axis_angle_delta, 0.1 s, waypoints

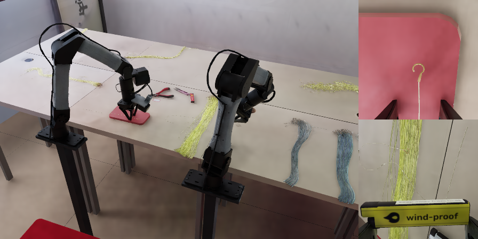R 319 -290 94, 9 66 -74, 18 -74 -64, 74. L 237 132 23, 0 -6 -100, -100 -4 0, 34. Camera -779 -551 845, 75 33 -57, 40 -92 0

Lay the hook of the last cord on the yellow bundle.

right position: 0.0 0.0 0.0; rotation: -0.54 0.73 -0.42 0.6; gripper: 6.8
left position: -0.2 0.2 -0.3; rotation: 0.63 0.75 -0.22 1.1; gripper: 3.5
